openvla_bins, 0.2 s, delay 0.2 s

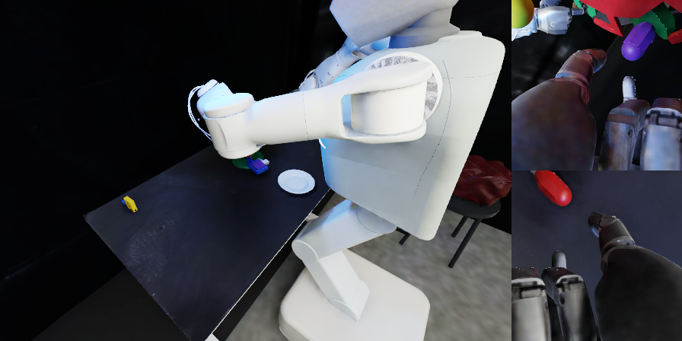R 215 -317 1342, 18 37 91, 91 28 -30, 45, tips -51 -67 203, -49 -124 203, -26 -75 100, -5 -78 93, 13 -85 83. L -103 -269 987, 45 23 86, -77 -40 50, 32, tips -45 75 197, -44 115 197, -25 77 99, -4 79 94, 15 84 84. Camera 622, 0 -79 -62

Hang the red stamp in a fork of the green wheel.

129 128 128 127 127 128 123 128 128 128 128 128 128 128 128 128 128 128 128 128 128 128 128 128 128 128 128 128 92 128 128 128 128 128 128 128 128 128 128 128 128 128 128 128
